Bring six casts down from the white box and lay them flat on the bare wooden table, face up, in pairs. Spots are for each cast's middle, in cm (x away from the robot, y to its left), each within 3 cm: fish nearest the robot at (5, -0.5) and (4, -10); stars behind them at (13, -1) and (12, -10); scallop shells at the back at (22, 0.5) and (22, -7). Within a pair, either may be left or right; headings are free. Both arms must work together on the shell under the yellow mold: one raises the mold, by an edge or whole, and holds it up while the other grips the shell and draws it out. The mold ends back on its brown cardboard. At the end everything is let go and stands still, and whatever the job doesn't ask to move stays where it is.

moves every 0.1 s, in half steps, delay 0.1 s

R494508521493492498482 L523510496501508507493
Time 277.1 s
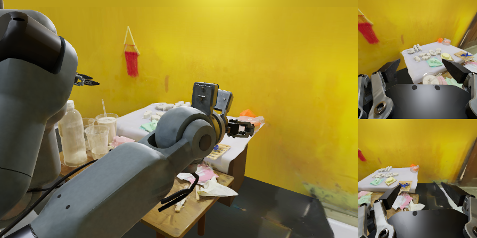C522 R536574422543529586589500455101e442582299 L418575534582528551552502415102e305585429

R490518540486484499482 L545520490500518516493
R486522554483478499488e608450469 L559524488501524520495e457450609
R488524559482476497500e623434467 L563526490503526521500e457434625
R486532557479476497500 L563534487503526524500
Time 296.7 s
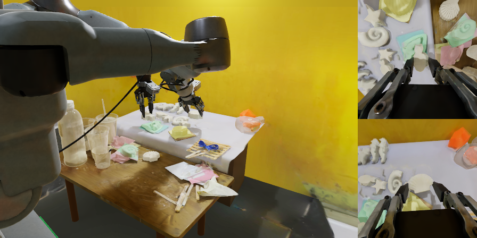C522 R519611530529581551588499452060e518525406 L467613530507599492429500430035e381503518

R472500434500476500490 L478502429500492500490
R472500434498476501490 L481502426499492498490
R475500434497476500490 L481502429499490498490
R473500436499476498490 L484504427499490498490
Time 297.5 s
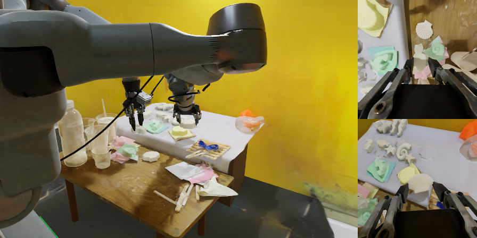C522 R510611504510581558599499484060e528519378 L460616502509599493441500419035e378493516

R472504434498474501490e504466446 L486508432501492502490e537452473
R474506437499472498490 L489510435501490502490
R472510437500470500490 L490512434501490502490
R466516440500472500490 L496512429500492500490e540482481
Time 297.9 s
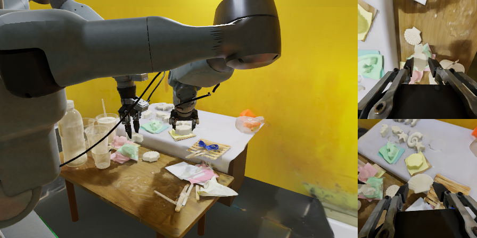C522 R504612491498581559600499505060e530514367 L459618488510599494448500415035e384486512

R466522442500476500490 L498510428500492500490e543482479
R458528455498478501490e498488483 L499510435501490502490
R457534460498478501490e499490496 L500512433500492500490
R455542473500476500490 L502514429500492500490e554486471
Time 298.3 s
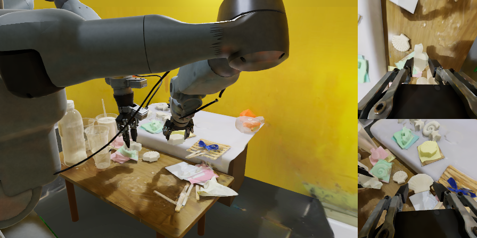C522 R496617480488581557597499523060e530513360 L459621475510599495455500411035e393484508

R454550481500478500490 L501514428498492501490e565476459
R457556487498478501490 L502510435501492502490
R461556489498478501490 L503512439503490500490
R478552493497488500490 L505512429500492500490
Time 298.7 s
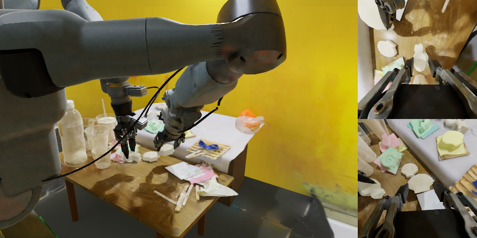C522 R487626477478581555592499539060e530515363 L460624461510599496462500407035e404482502

R488548495 L502514426498492501490
R496542498 L502512429499490498490
R500542497e500532506 L502512429499490498490
R502526499500500500515e500524500 L500516431498492501490e535554501
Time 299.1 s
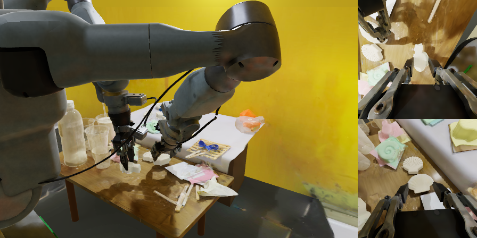C522 R484635476476581553590499543060e530519368 L461626447511599497470500405035e414486498

R501508502500500500515 L503518431500492500490e532574512
R503498503502500499513 L501526443497492500490
L503532460
R501474502 L501538486e506578522
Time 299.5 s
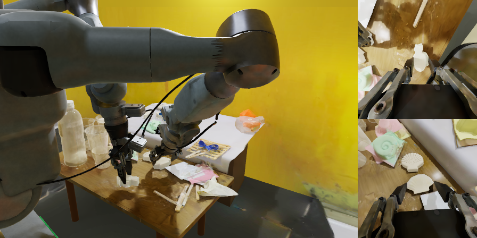C522 R485637476476581553590499543073e530521367 L461631435511599497475500403035e420497498

R501448502 L500540497e492588533
R505428512 L498524494497498503515
R509426516 L502504496498498501515
R513434518 L500500500500498500512e488528516
